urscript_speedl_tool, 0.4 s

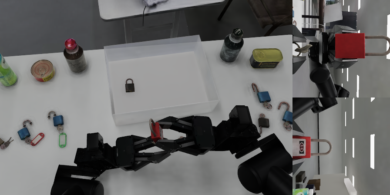R 35 637 254, -97 -24 -5, -5 0 100, 38. L 45 723 249, 96 -26 8, 8 0 -100, 25. Camera 870, 0 88 48, 100 0 0

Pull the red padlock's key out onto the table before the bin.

speedl(in_tool([-0.058, 0.159, -0.077, -0.98, -0.84, -0.05]), a=5) # right
rq_move(194) # right
speedl(in_tool([-0.051, -0.043, -0.066, 0.05, -0.89, -0.01]), a=5) # left
rq_move(255) # left
